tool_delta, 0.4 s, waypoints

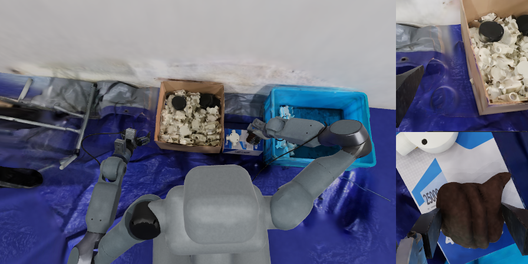R 297 1384 389, -18 98 10, 47 0 88, 60. L -307 1190 384, 18 61 77, 98 -2 -21, 101. Camera 1552, -1 96 30, 100 1 0

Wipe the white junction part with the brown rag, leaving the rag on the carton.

R495500518500500500460
